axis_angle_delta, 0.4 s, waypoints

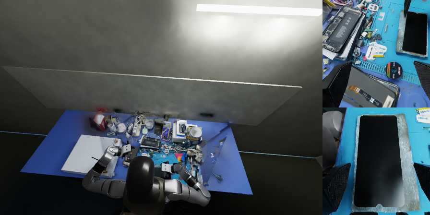R 128 -84 42, 3 74 -67, 100 -4 0, 82. L 222 111 139, 13 -73 -67, -98 -18 1, 82. Camera -77 -67 1024, 64 -1 -77, 0 -100 2

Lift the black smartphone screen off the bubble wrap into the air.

right position: 0.0 -0.2 -2.5; rotation: -0.41 0.82 0.40 1.2
left position: 0.0 0.0 0.0; rotation: -0.26 -0.62 0.74 0.1
